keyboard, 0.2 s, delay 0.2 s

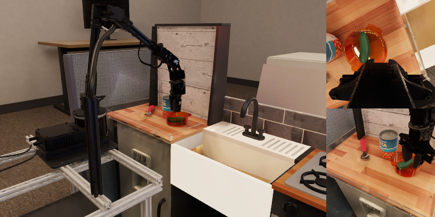R 45 274 914, 7 100 1, 29 -1 -96, 27. Camera 346, 0 29 96, 100 0 0

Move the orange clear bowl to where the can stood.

> d5 f3 s2 e2 j1
